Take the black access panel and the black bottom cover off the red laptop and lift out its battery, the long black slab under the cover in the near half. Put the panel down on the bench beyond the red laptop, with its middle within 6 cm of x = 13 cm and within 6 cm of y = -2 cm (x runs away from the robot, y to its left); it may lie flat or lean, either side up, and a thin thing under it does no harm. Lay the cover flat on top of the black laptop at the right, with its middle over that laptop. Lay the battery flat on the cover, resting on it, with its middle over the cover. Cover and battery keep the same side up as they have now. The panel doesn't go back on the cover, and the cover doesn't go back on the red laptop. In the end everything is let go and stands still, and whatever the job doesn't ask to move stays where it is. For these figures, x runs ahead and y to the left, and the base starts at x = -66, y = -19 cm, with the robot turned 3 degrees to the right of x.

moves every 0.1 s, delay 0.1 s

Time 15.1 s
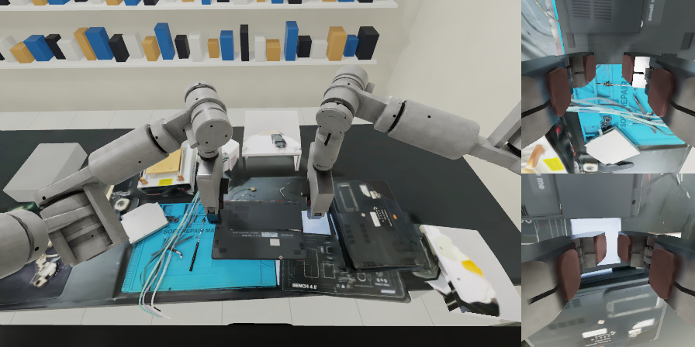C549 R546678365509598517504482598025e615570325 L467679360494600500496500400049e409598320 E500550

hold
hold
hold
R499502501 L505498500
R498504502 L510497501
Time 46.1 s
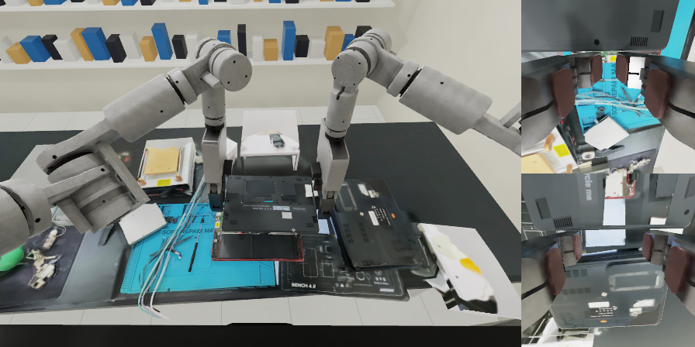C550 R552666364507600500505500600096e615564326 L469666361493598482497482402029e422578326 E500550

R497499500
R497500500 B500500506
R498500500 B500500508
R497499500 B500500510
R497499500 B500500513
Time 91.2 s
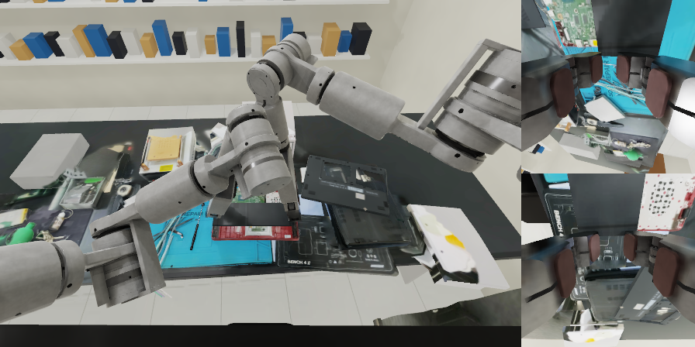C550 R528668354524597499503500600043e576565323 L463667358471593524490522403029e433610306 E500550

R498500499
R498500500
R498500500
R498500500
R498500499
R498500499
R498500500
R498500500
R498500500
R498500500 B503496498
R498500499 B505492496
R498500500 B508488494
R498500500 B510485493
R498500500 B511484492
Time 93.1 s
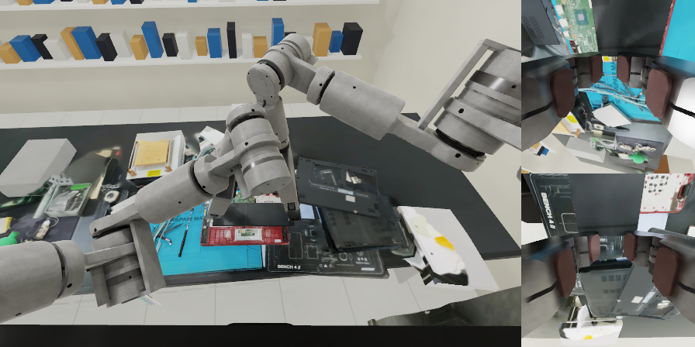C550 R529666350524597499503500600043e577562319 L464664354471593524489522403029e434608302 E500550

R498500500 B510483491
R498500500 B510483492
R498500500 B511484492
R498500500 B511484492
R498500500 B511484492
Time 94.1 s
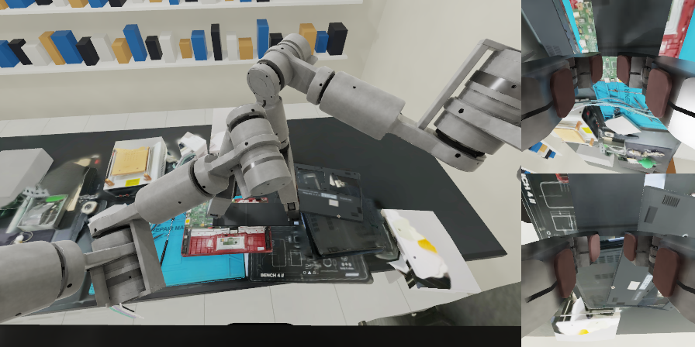C551 R531669352524597499503500600043e579566320 L465668356471593524490522403029e435611303 E500550

R498500500 B511484492
R498500499 B510484492
R498500499 B510484492
R498500500 B510484492
R498500500 B511484491
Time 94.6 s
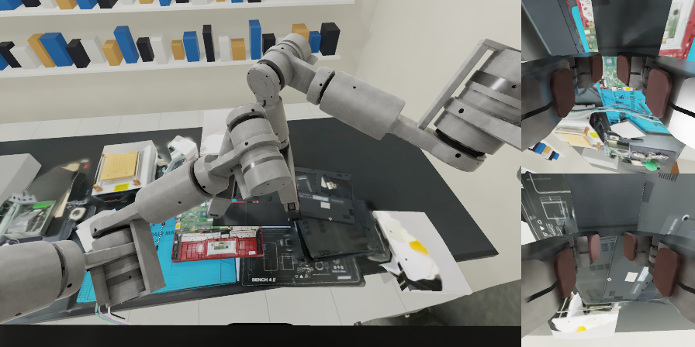C551 R528667349524597499504500600043e576563317 L463665354472593524488522403029e432609302 E500550

R498500500 B511484491
R498500500 B511484492
R497500499 B511484492
R498500499 B511484492
R498500500 B511484492
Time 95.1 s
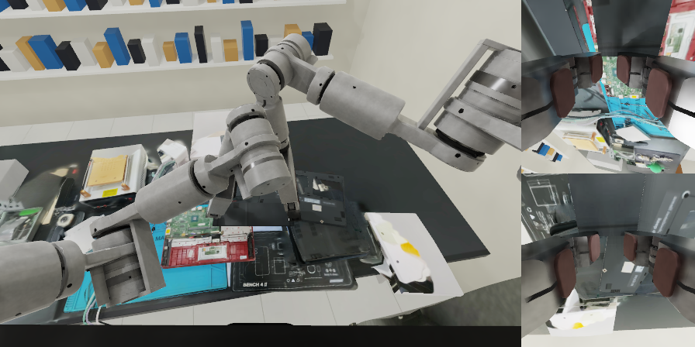C550 R528668352524597499504500600043e577564320 L463666356471593524489522403029e433610304 E500550

R498500500 B511484492
R498500500 B511483492
R498500500 B511483491
R498500499 B511483491
R498500500 B511484491
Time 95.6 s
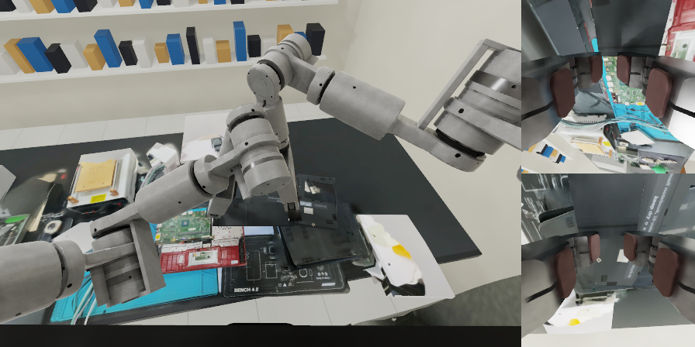C551 R523668351524597499504500600043e571565319 L458667355471593524489522403029e427610303 E500550

R498500500 B511484492
R498500499 B510484492
R498500500 B510484492
R498500500 B510484492
R497500499 B511484492
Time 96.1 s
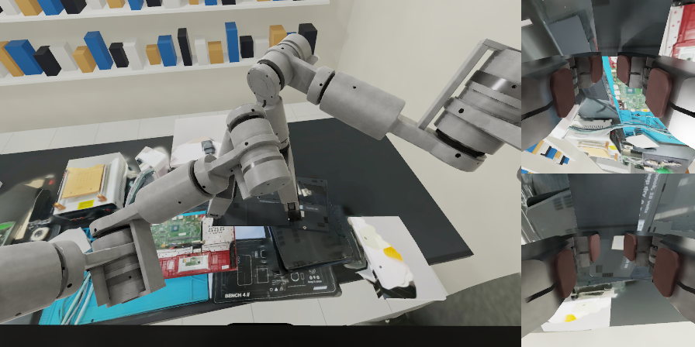C550 R532667352524597499503500600043e581564321 L467666356471593524490522403029e437609304 E500550

R498500500 B511484491
R498499500 B511484491
R498500499 B511484492
R498500500 B511484492
R498500500 B511484492
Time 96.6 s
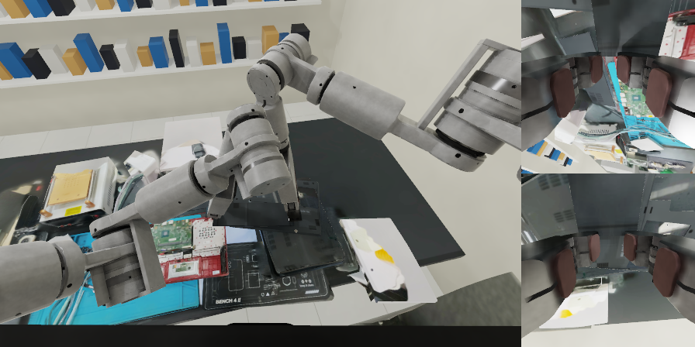C550 R529667348524597499503500600043e578564317 L464666352471593524490522403029e434609300 E500550

R498500500 B511484492
R498500500 B511484492
R498500499 B511484492
R498500499 B511484491
R498500500 B511484491
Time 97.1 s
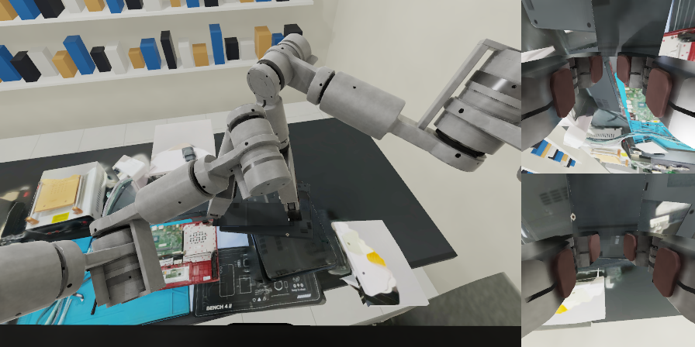C551 R527670352524597500502500600043e576566321 L462668355471593524491522403029e433612302 E500550

R498500500 B511484492
R498500500 B511484492
R497500500 B511484492
R498500500 B511484492
R498500499 B510484492
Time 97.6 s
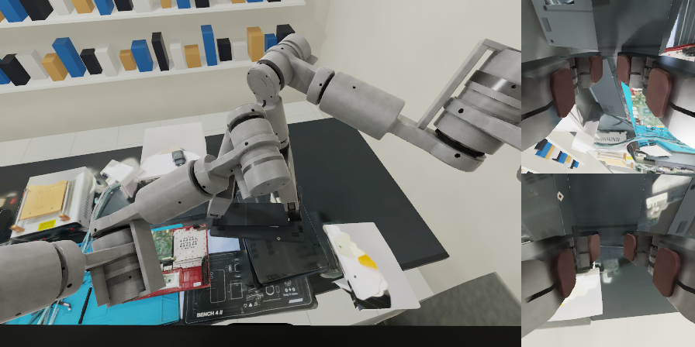C551 R534668348524597499505500600043e581565315 L469667352472593524488522403029e438610300 E500550

R498500499 B508488494
R498500500 B505492495
R498500500
R498500500
R498500500
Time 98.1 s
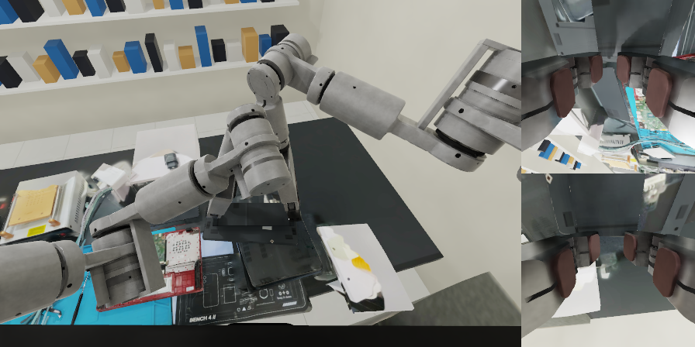C551 R527666349524597499503500600043e576563318 L462665353471593524489522403029e432608301 E500550

R498500500
R498499500
R498500499
R498503499 L501503500
R498505500 L501506500
R498509500 L501510500
R498513499 L501512500
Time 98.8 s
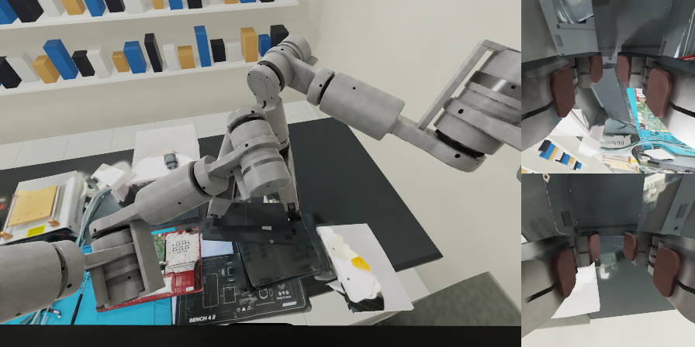C551 R527667350524597500503499600043e576563318 L462666354472593525489522403029e431609301 E500550

R498512499 L501511500e491502502
R498509499 L501510500e492501503
R497506500 L500506501
R498504500 L501504500
R498503499 L501502500
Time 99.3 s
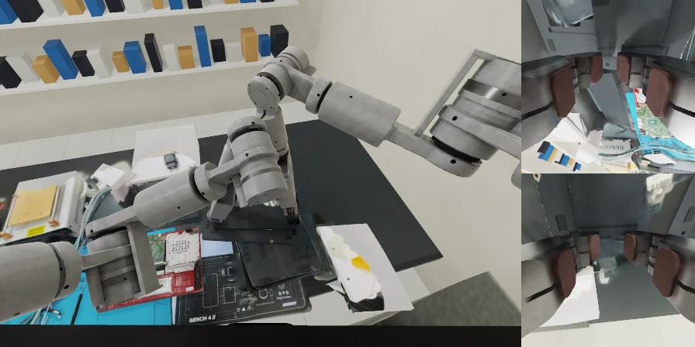C551 R527672350524597500503499600043e576566317 L462671354471593524489522403029e429610301 E500550

R498501500 L501501500
R498500500
R497500499
R498500500
R498500500
R498500499
R498500499
R498500500
R498501500
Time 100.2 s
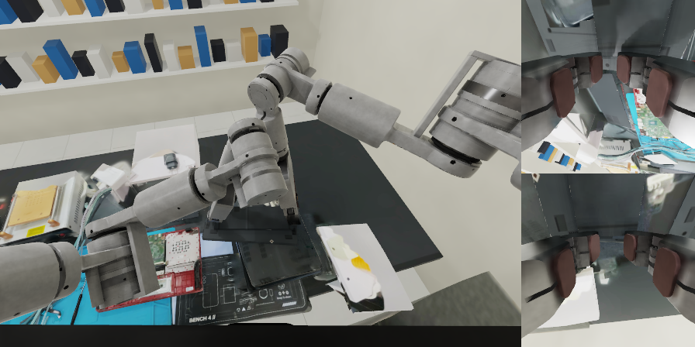C551 R527673350524597500504499600043e576566317 L462671354471593525489522403029e429610301 E500550

R498500500
R498500500
R498501499
R498500499
R498500500
R500500500 L498500500
R503500500 L496500500
R505500500 L494501501
R507500500 L493501501
R507498500 L493498500
R507496500 L492496500
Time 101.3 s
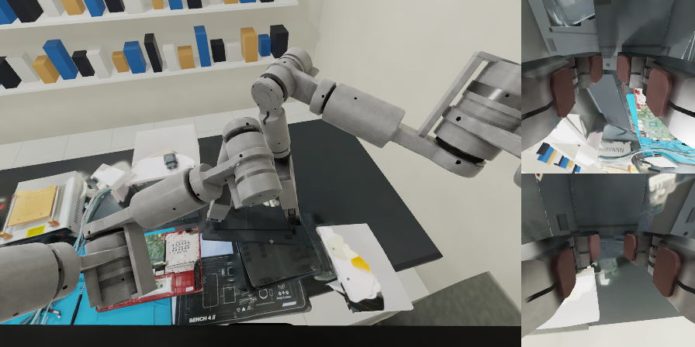C551 R528673349522598500503499600043e578567318 L462671354473593525490523403029e427611301 E500550

R507490500 L493490500
R508484500 L493483500
R508475501 L492475501
R509469502 L492470501
R508470502 L493470501
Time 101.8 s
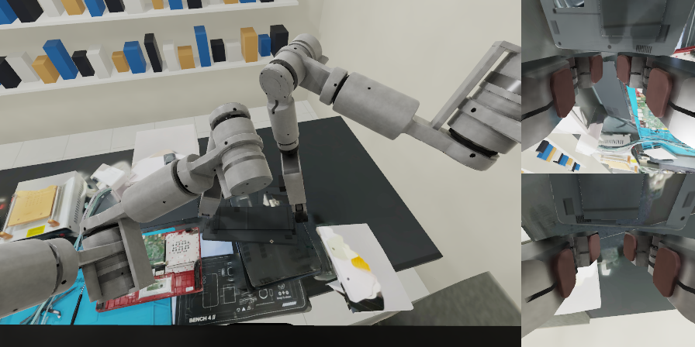C551 R532664348522597499502500600043e583564319 L456663354473593524490523403029e426609303 E500550

R507472501 L494471501e496482514
R505480501 L496480501e493484513
R503488501 L498487502
R501495501 L498494501
hold
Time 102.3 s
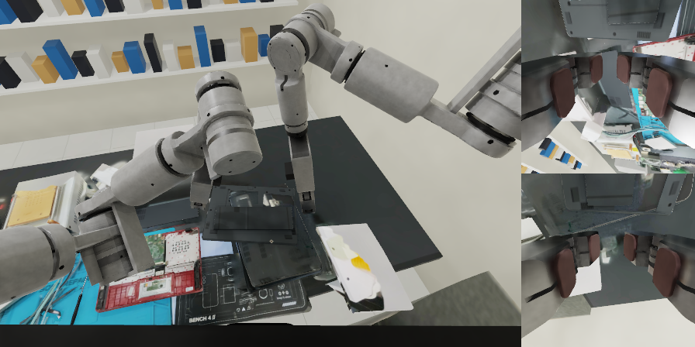C551 R535654349522598500503500600043e585558320 L455652354473593525489523403029e426603308 E500550

hold
hold
R500498500500501500525 L500498500500500500528
R500496500500501500525 L500496500500500500528
R500493500500500500530 L501493500500500500538
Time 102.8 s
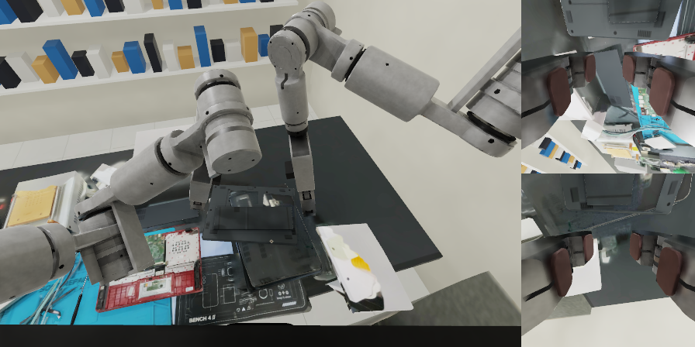C551 R535653349522598500503500600065e585557320 L454652354473593525490523403052e426602308 E500550

R500491500500500500525 L501492500500500500530e495490507
R500492500500500500519 L500492500500500500523e493489509
R500493500500500500511 L498491502501500500515
R500495500 L500494501501500500505
R500497500 L500497500
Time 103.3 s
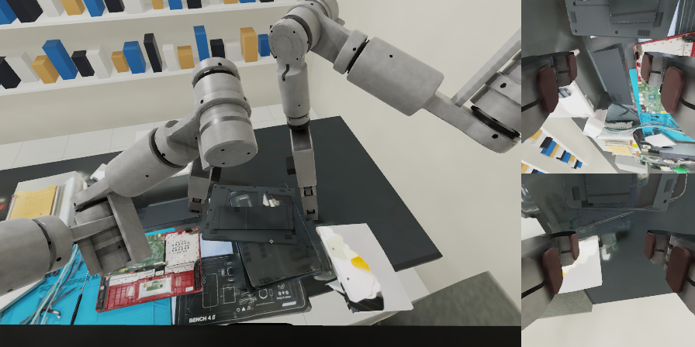C551 R535649349522598499504500600101e585555320 L455647354474593525489523403101e425598311 E500550

Le495495504
Le495496504
hold
hold
hold
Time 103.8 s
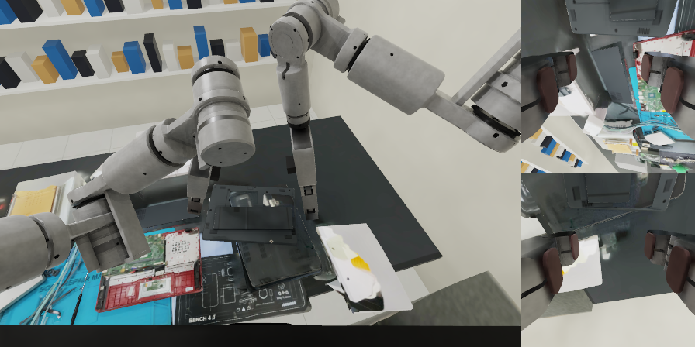C551 R535649349522598499504500600101e585555320 L454647353473593525489523403102e424597312 E500550

hold
hold
hold
hold
hold
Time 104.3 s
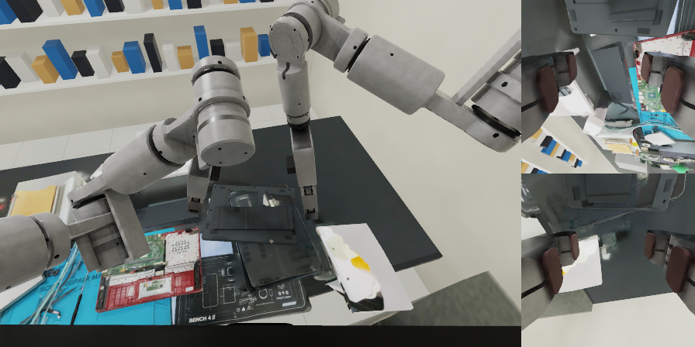C551 R535649349522598499504500600101e585555320 L454647353473593525489523403101e424597312 E500550

hold
hold
hold
hold
hold
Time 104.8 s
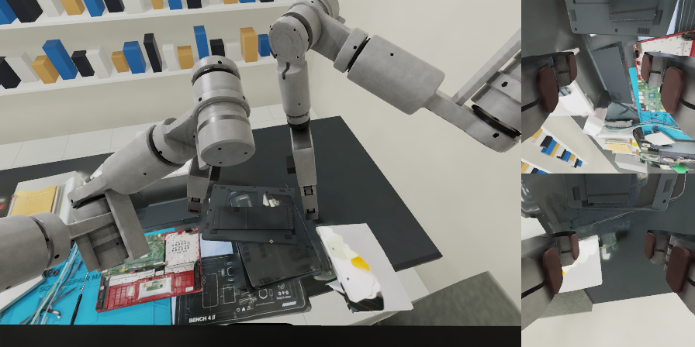C551 R535649349522598499504500600101e585555320 L454647353473593525489523403101e424597312 E500550

done
